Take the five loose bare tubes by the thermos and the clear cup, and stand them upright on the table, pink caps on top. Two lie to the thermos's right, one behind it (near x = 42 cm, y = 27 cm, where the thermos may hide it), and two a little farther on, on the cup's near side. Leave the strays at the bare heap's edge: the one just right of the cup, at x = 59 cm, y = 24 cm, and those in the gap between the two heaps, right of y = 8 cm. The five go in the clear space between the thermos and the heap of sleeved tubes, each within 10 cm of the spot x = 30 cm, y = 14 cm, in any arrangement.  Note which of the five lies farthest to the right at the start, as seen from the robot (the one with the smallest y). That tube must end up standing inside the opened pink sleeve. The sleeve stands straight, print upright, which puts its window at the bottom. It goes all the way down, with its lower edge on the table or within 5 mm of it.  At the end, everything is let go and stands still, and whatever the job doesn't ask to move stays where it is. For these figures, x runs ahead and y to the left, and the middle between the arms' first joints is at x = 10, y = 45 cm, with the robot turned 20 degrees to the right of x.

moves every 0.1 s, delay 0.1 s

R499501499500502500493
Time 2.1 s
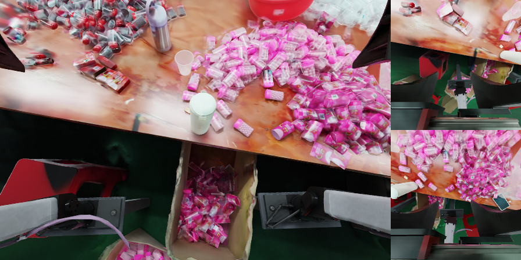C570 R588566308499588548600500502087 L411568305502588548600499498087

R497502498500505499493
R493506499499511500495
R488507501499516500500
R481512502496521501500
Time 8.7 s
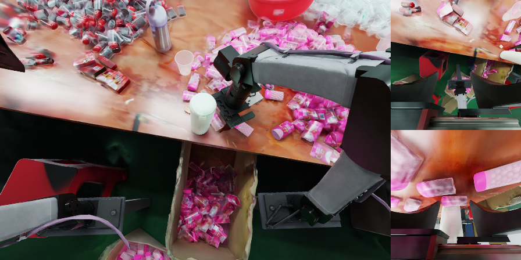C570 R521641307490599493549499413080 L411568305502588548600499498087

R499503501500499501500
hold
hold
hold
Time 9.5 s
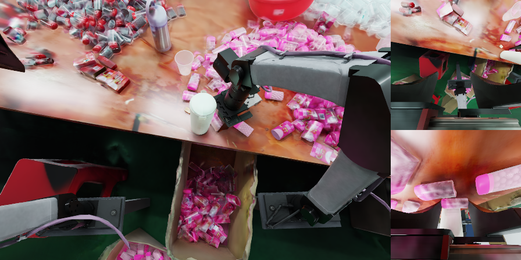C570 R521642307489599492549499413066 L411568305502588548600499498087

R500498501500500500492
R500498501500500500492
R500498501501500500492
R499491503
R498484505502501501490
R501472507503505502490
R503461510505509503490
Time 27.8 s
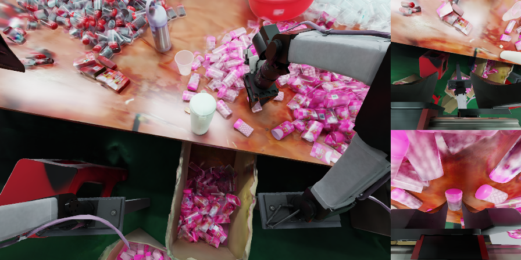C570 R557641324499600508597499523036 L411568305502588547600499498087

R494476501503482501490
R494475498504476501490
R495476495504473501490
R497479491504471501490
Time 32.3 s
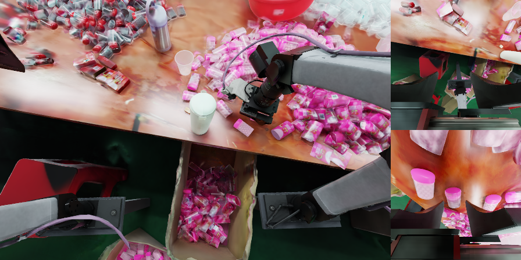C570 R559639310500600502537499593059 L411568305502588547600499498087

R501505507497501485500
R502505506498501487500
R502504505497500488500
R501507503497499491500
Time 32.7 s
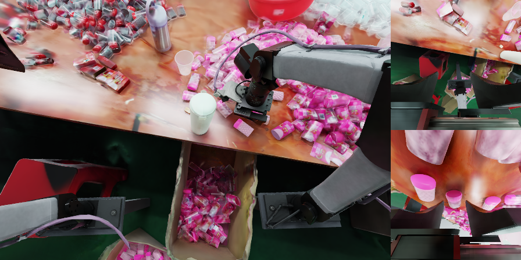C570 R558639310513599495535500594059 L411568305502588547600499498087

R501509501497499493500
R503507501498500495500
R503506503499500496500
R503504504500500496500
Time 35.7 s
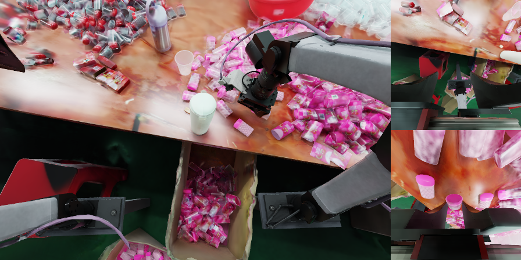C570 R556634314496600503543499590037 L411568305502588547600499498087

R488486510509509526490
R488488509510509526490
R488489509510509526490
R488491506510509525490
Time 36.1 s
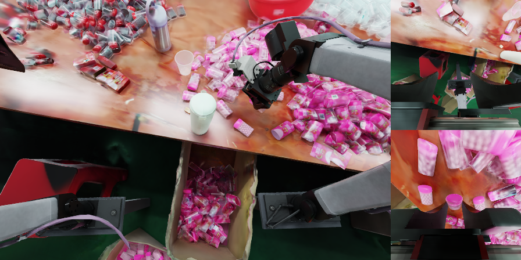C570 R553631321474595518552498585037 L411568305502588547600499498087

R489492504510509525490
R489493502510509525490
R490493500510509525490
R491495498510509525490
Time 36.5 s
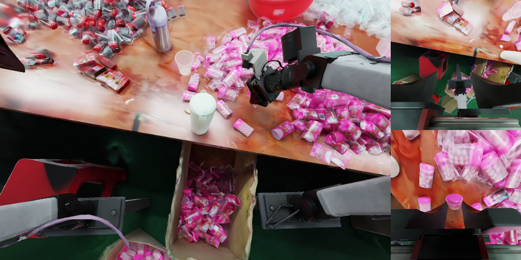C570 R551631326457583536561497579037 L411568305502588547600499498087

R492496496509508524490
R494498493509508524490
R495499492509508523490
R497504489507508522490
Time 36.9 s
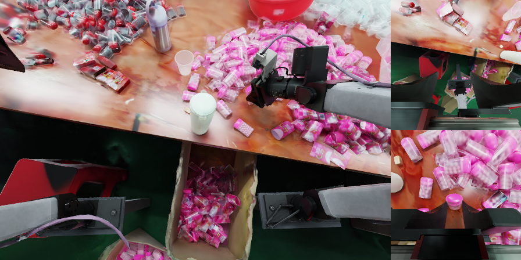C570 R549631330445564554569498572037 L411568305502588547600499498087

R497508487505506519490
R498509486502505516490
R499512486503503515490
R500512488506503515490
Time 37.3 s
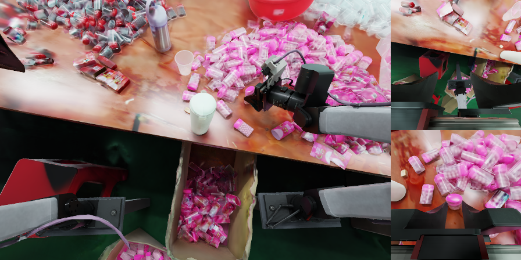C570 R548632330440545566574500567037 L411568305502588547600499498087

R502511489507502514490
R502512489507501512490
R501508491504500508490
R500506493501499505490
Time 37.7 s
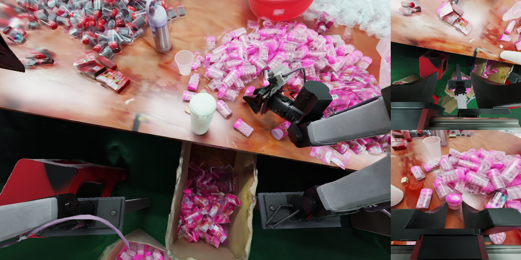C570 R548632331438526574576499565037 L411568305502588547600499498087

R500502495502499503490
R501502495
R502503493
R502502492
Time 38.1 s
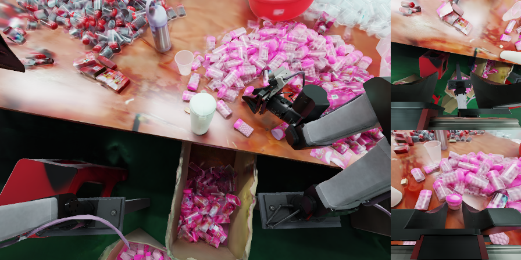C570 R548633332437521575576498564037 L411568305502588547600499498087

R502502492
R502502492
R502502492
R502502493
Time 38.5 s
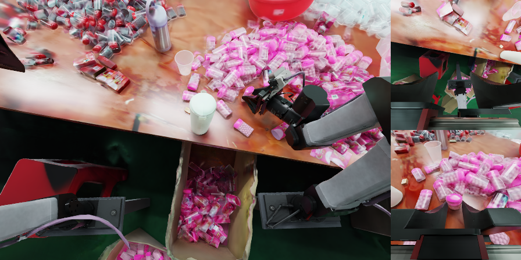C570 R548633331437521575576499565037 L411568305502588547600499498087

R501502495
R501502497
R501502498
R500502498
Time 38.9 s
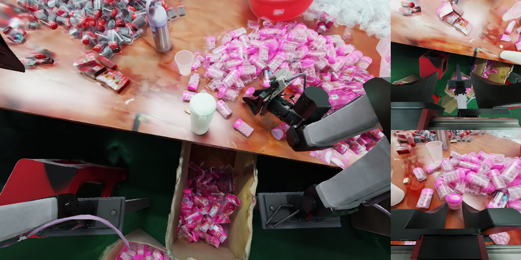C570 R548633331436521574576499565037 L411568305502588547600499498087

R500502498
R500502498
R500502499
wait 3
R500501499499500500523
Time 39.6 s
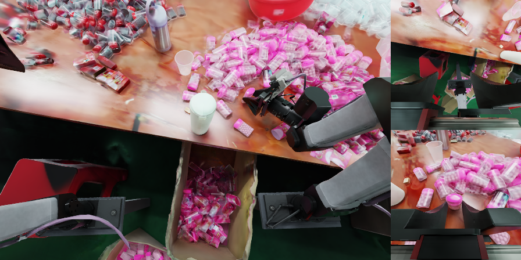C570 R548633330436521574576499565037 L411568305502588547600499498087

R500501499499500500523
R500498502501500500516
R500492507504500500500
R500492507504500500500
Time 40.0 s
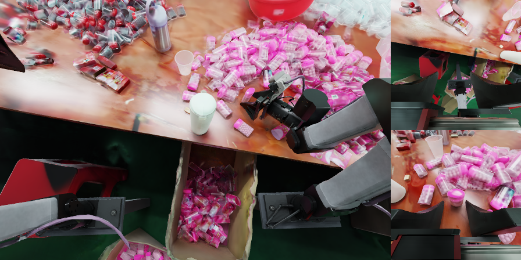C570 R548635328436524573576502565058 L411568305502588547600499498087

R500492507503500500500
R500488507503500501500
R500484506504500501500
R499469510507501498500
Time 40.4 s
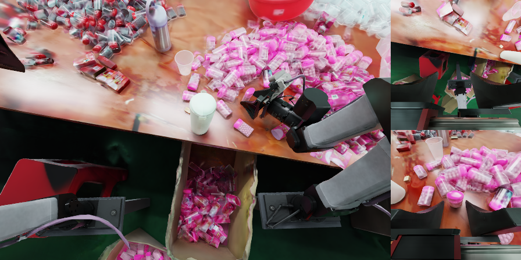C570 R548634329436523574576501565058 L411568305502588547600499498087

R498455514510501494500
R499451516508502491500
R500456513505502487500
R500464509500504485500
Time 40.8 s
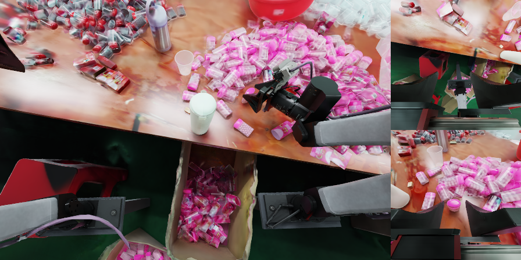C570 R548625331438526574576499565058 L411568305502588547600499498087

R500464509499505483500
R494466508497505483500
R489469507495505483500
R483482504491505484500
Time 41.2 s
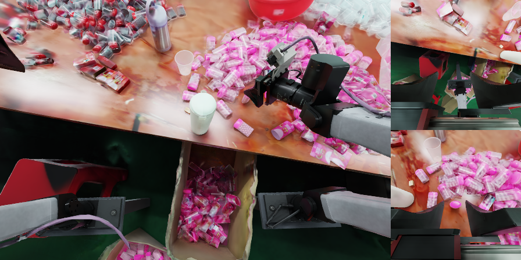C570 R546619330446546570578496563058 L411568305502588547600499498087

R481492502489505485500
R480499500489505486500
R479506499488505486500
R479509496486505487500
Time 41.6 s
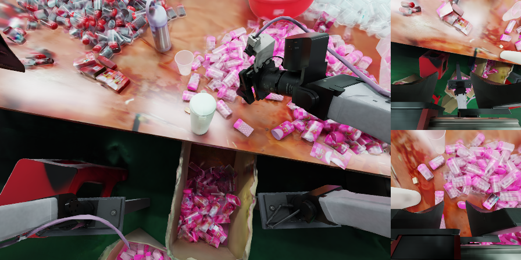C570 R539617328455565561577494563058 L411568305502588547600499498087

R478509496485504487500
R479510495485503488500
R480512495485503488500
R484513494485502488500
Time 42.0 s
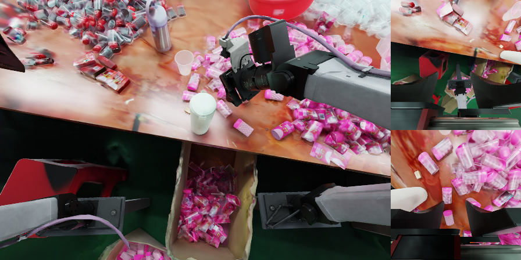C570 R531622324466583545577497564058 L411568305502588547600499498087

R486513496485501489500
R490508499491501492500
R493508500493501494500
R496508498492500494500
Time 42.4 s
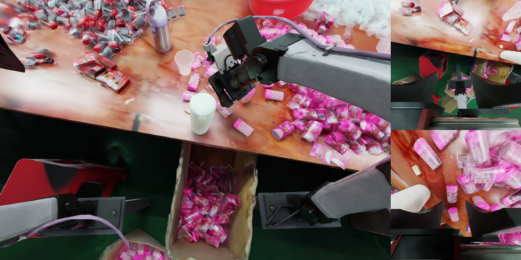C570 R528627322476592530577499564058 L411568305502588547600499498087

R496507499494500495500
R497508498496500496500
R498507497497499497500
R499507497496499496500
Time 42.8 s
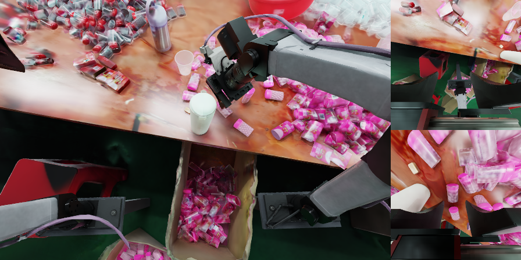C570 R528629321480595524578500563058 L411568305502588547600499498087

R499508497496499496500
R498508500
R498507501500499499500
R498504502
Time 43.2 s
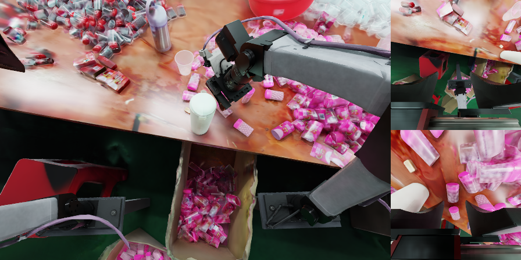C570 R528631320483596520578501563058 L411568305502588547600499498087

R498503501
R499504499
R499504499
R499504499
R500504499
R500503499
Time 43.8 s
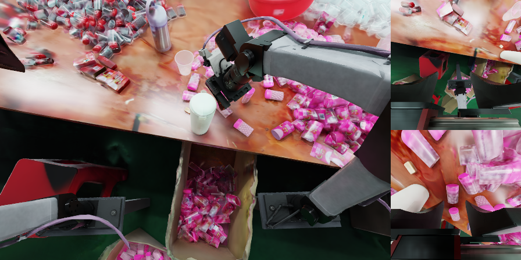C570 R528631321482596521578500563058 L411568305502588547600499498087

R500502499
hold
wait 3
R501501499499501499494
R502503498498501498494
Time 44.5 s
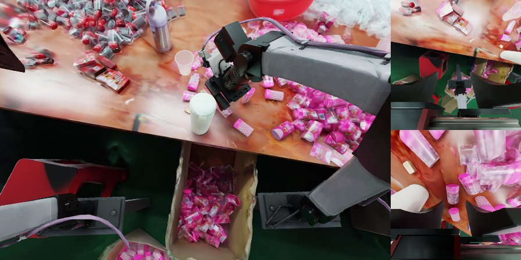C570 R528632321483596521577500563057 L411568305502588547600499498087

R501504499495502495500
R500503500492502493500
R496505501490502491500
R495507500488503490500
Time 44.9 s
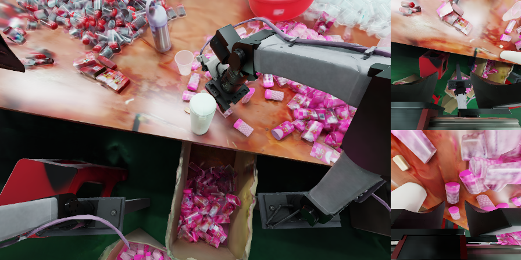C570 R529635319490599512577500563053 L411568305502588547600499498087

R496506501492503493500
R497506502494503495500
R498503502495502495500
R497503502494502495500
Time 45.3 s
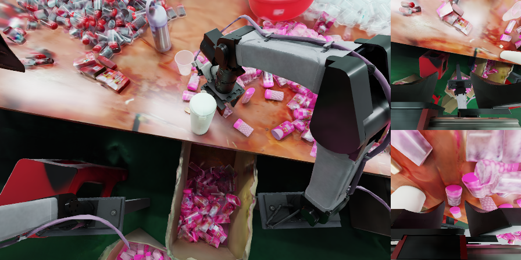C570 R529638318500600500578500563053 L411568305502588547600499498087

R497503501496502497500
R498503501497502497500
R499502501496502497500
R498502502496501497500
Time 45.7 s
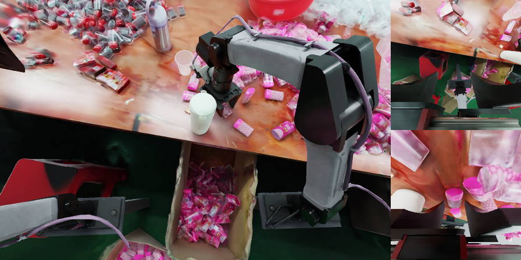C570 R528640318504600494578500563053 L411568305502588547600499498087

R498503502498501498500
R498501503
R498498503
R498497503
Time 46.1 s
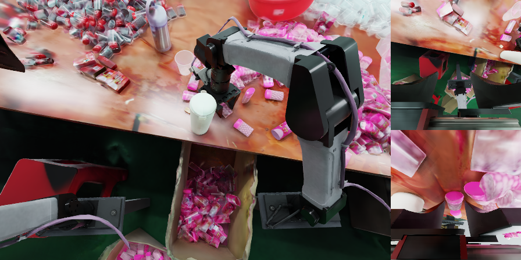C570 R528642318507599491578501563053 L411568305502588547600499498087

R498497502
R499497502
R499498501
hold
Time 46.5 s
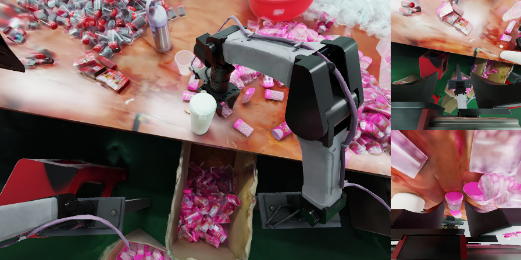C570 R528642318507599491578500563053 L411568305502588547600499498087

hold
hold
hold
R500500500500500500474
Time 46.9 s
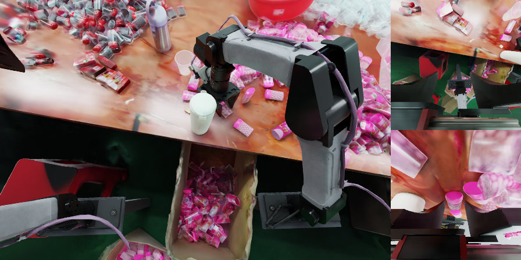C570 R528642318507599491578500562053 L411568305502588547600499498087

R500500500500500500474
R500500500500500500486
R500500500500500500491
R500500500500500500491
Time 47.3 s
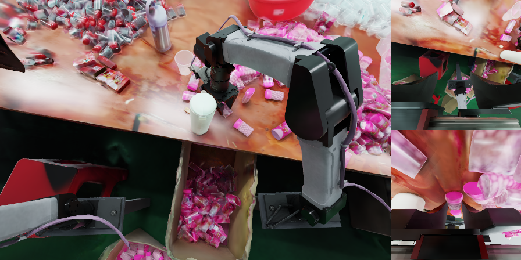C570 R528642318507599491578500562037 L411568305502588547600499498087

R500500500500500500491
R499495501501500501490
R498490502501500502490
R501483501504500506490
R503477500508500510490
R507471497513499514490
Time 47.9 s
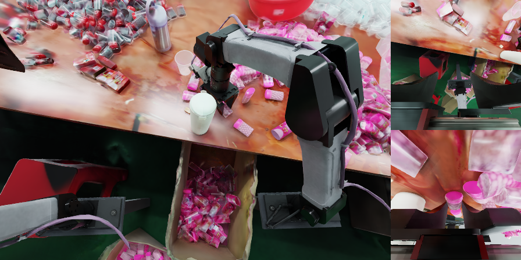C570 R528641318506600492578500562037 L411568305502588547600499498087

R509464498517499517490
R515465497519498519490
R520471493518496519490
R526478488517495519490
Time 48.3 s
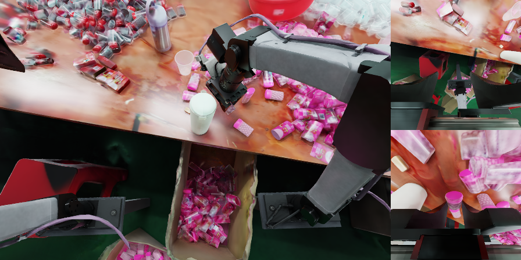C570 R530633319490599513579500562037 L411568305502588547600499498087

R528482487516494519490
R530486487516494518490
R529490489517493518490
R527494490517493519490
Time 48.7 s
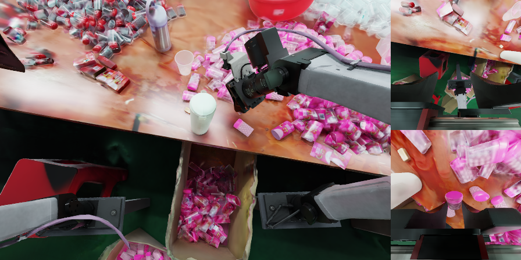C570 R539629317472590533578501563037 L411568305502588547600499498087

R524498491517493519490
R520500494518493519490
R517502496518492519490
R513508496515493519490
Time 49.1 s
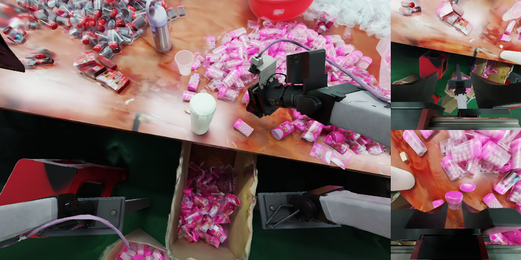C570 R549629318456573552578502563037 L411568305502588547600499498087

R510513496513494519490
R507514495512495519490
R506516493511496519490
R503516490510496518490
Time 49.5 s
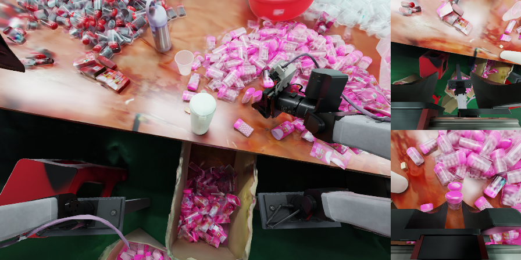C570 R554631323445551566577501563037 L411568305502588547600499498087

R501515488508496517490
R498512485502496512490
R498510486500497509490
R500503492504498508490
